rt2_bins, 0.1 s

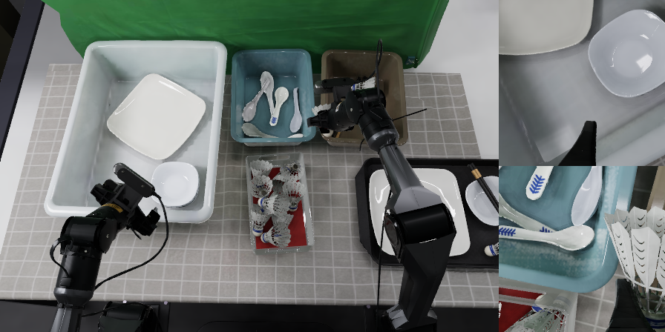R 461 -155 142, 29 19 -94, 19 -97 -14, 32. L 236 277 218, 53 -4 -84, -53 -80 -30, 78. Camera -16 -5 1016, 38 5 -92, 2 -100 -4

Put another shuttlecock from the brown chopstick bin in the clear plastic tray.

0 113 141 127 126 126 140 179 128 128 128 128 128 128 55
